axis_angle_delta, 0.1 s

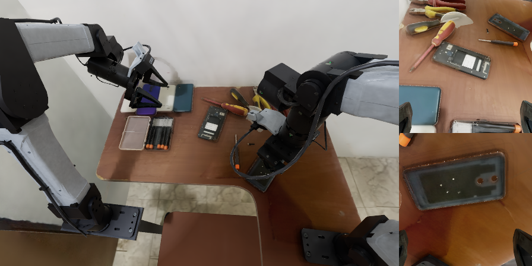R 189 -152 105, -4 -3 -100, 74 -67 0, 93. L 348 192 141, -2 -85 -52, -98 -7 17, 97. Camera -17 7 542, 50 11 -86, 11 -99 -6

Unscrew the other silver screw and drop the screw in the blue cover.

right position: 0.6 0.1 1.4; rotation: 0.55 -0.72 0.42 2.6; gripper: 9.8
left gripper: 9.8
